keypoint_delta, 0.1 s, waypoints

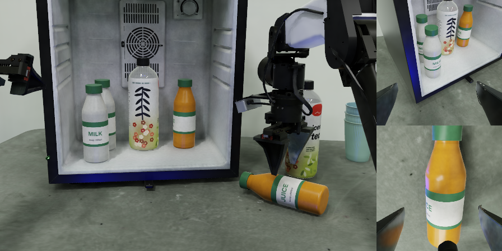R 186 262 731, 0 100 -4, 60 3 80, 79. L -278 95 655, 37 38 85, 92 0 -39, 87. Camera 346, 0 25 97, 100 0 0

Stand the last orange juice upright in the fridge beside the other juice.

R500514501501502513497497505 L501500499503501500494500502
